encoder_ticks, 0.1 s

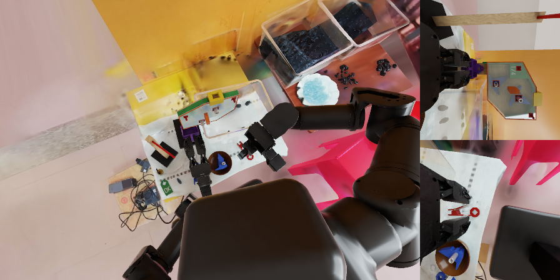R joints 138 -119 -103 -114 56 -41 63, 253 -218 13, 0 0 -100, -20 98 0, 39. L joints -8 17 -68 -69 6 -38 53, 394 -15 89, 98 -18 6, -18 -98 0, 10. Camera 158 26 900, 24 -13 -96, -45 -89 1
3617,692,871,747,2689,1586,2764,39,1962,2239,1276,1262,2117,1621,2654,10

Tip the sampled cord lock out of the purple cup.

3618,692,871,747,2689,1586,2764,0,1962,2239,1276,1263,2116,1621,2654,30
